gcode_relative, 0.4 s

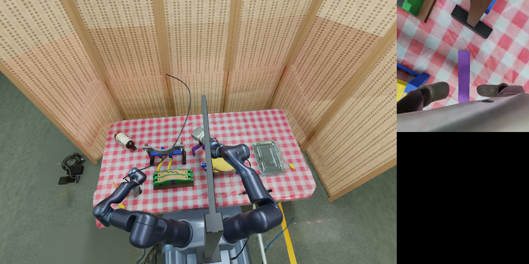R 550 -1 142, -7 14 -99, 86 51 1, 36, tips -11 90 122, -27 120 149, -30 76 98, -43 78 82, -58 81 72. L 360 384 48, 83 -15 -54, -36 59 -72, 37, tips -2 89 122, 15 118 148, 17 78 90, 32 83 76, 51 85 69. Camera -151 23 1282, 56 -2 -83, -7 -100 -2

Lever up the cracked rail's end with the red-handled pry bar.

T1 G91 G1 X0.0 Y0.0 Z0.0 A0.0 B0.0 C0.0 S40.4
T2 G91 G1 X-1.6 Y2.7 Z8.2 A-13.8 B-7.1 C6.7 S34.1
